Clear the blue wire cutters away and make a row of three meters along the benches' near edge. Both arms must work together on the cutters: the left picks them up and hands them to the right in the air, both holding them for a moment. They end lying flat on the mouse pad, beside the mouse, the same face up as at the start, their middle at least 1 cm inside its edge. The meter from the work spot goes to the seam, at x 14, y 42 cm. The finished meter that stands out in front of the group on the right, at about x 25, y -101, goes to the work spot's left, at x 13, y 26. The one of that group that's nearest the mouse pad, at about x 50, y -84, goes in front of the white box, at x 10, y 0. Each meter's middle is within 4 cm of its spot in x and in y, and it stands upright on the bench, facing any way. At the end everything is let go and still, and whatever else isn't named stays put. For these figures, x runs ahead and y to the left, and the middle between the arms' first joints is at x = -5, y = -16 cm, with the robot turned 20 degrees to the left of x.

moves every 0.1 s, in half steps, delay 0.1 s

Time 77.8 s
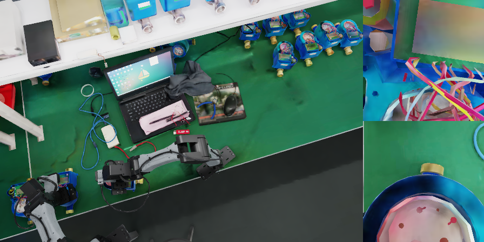C570 R424799287443581489481500598097 L373799271493597523594498534098

R503502497
R503500497
R503500497
R503502497
R499468493498498504500 L497474501503500503500
R496434489498496510500 L495448502506500507500
R494408493498498510500 L496420498506500507500
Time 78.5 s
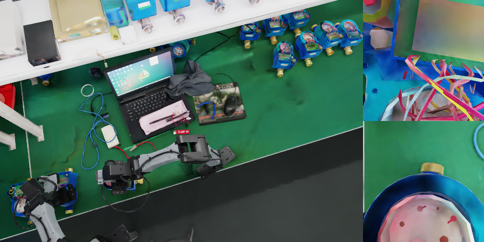C570 R425797287443582489481500598097 L372797270492597521594500535098

R488390493497498512500 L502400501511502505500
R489384491498498510500 L509384500516502503500
R496388489497498507500 L514380497519502502500
R511406474498492506500 L514386473523498501500
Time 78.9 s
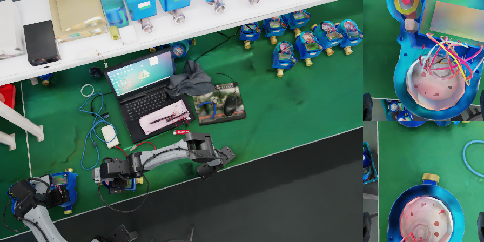C570 R425781286441580489480499598097 L370782266488598519592504538098

R524418460498488506500 L512394453527492503500
R550452445498482499500 L509404439531490505500
R567478437500478496500 L512410442534490506500
R563488445500480496500 L516426459533496504500
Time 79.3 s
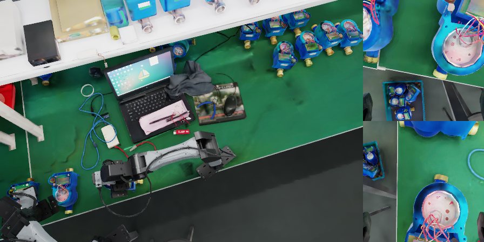C570 R431771278442579483472500596097 L366768251479595522585507552098

R559498456501484494500 L519438476531502503500
R540506474501490494500 L522454499529508499500
R527508483502494496500 L525464513525512498500
R509518493502498494500 L526484526522514494500
